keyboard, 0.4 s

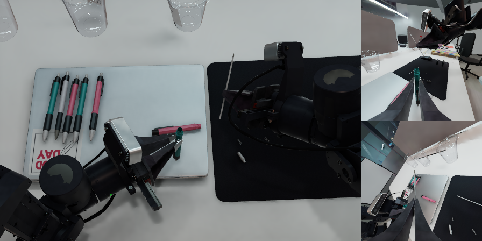R 62 682 376, -77 36 53, 61 65 45, 2. L -29 741 327, 86 -2 50, 50 -7 -86, 10. Camera 849, -2 90 44, 100 2 0

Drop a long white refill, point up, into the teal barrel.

R> a46 r2 s31 i30 q9 l2 x1 L> x10
